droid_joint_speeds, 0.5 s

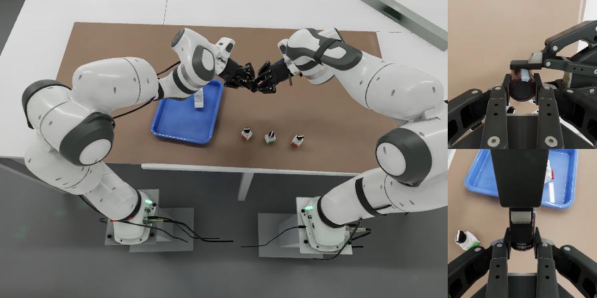R joints 28 -9 -6 -136 55 128 -106, 432 -84 170, -5 71 -70, 100 7 0, 30. L joints -43 -1 -3 -126 -61 145 -1, 429 -72 186, 5 -72 -69, 4 -69 72, 30. Camera -202 12 1022, 39 1 -92, 4 -100 0

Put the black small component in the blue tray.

[0.00, 0.00, 0.00, 0.00, 0.00, 0.00, 0.00, 0.27, 0.00, 0.00, 0.01, 0.00, 0.04, -0.01, -0.03, 0.99]
